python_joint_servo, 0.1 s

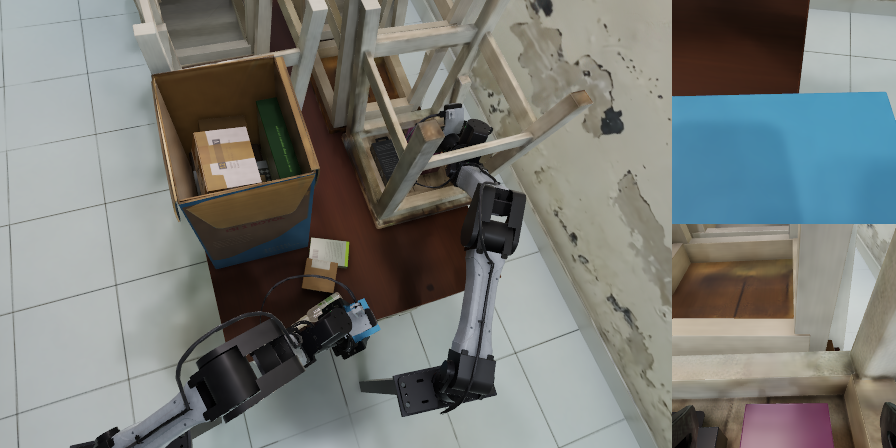R joints -21 166 121 20 -26 -11, 673 -498 155, 92 10 -38, 10 -99 -2, 90. L joints -69 145 64 41 5 3, 175 -176 79, 20 -73 -65, -96 -27 0, 83. Camera 61 13 1082, 35 -17 -92, -19 -97 11
right.servo_j([-0.374, 2.901, 2.109, 0.348, -0.446, -0.186])
right.gripper.move(0.090)
left.servo_j([-1.196, 2.536, 1.111, 0.720, 0.080, 0.060])
left.gripper.move(0.083)

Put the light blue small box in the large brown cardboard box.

right.servo_j([-0.373, 2.910, 2.118, 0.342, -0.443, -0.187])
right.gripper.move(0.091)
left.servo_j([-1.206, 2.444, 1.072, 0.722, 0.055, 0.048])
left.gripper.move(0.077)
